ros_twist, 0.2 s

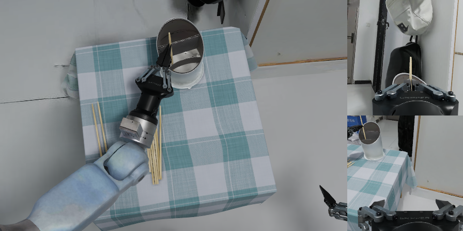R 299 -346 156, 79 18 -59, 24 -97 3, 103. L 662 -19 177, 88 -47 11, -47 -88 6, 4. Camera 178 47 1129, 31 -5 -95, -16 -99 0

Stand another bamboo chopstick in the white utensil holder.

right_twist: {linear: {x: 0.000, y: 0.000, z: 0.000}, angular: {x: 0.00, y: 0.00, z: 0.00}}
right_gripper: {position: 0.103}
left_twist: {linear: {x: -0.002, y: -0.001, z: -0.009}, angular: {x: -0.03, y: 0.02, z: 0.00}}
left_gripper: {position: 0.020}
